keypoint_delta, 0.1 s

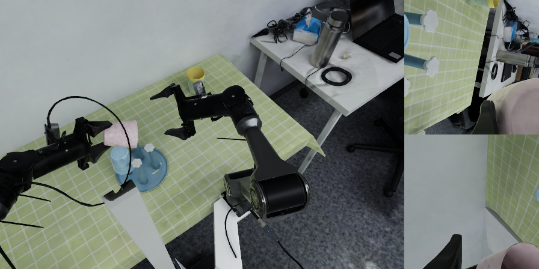R -109 594 485, -88 44 17, 31 81 -50, 100. L -252 584 411, 56 41 72, 19 -91 37, 59. Camera 878, 0 82 58, 100 0 0

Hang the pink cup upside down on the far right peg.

R502498533497518494528525512 L503498504506523486494499498
